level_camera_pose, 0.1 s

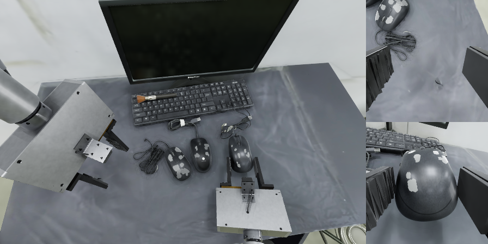R 182 470 94, 13 33 93, 97 -24 -5, 62. L -134 361 71, 26 95 -16, -35 -6 -93, 71. Camera 555, 4 91 42, 100 -4 0
R546617274513533593597476495062 L466590268526595484465494407071

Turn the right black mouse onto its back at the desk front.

R550609272525528593585448493058 L466590268527595485465495406072
